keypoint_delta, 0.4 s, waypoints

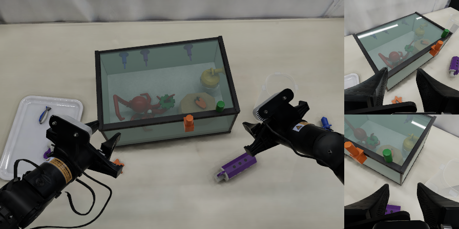R 182 661 277, -39 73 56, 79 -4 61, 45. L -150 613 228, 40 56 73, 87 2 -49, 47. Camera 852, -1 92 40, 100 1 0

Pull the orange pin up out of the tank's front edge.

R464498550482501454453507471 L607509546496535458512537466
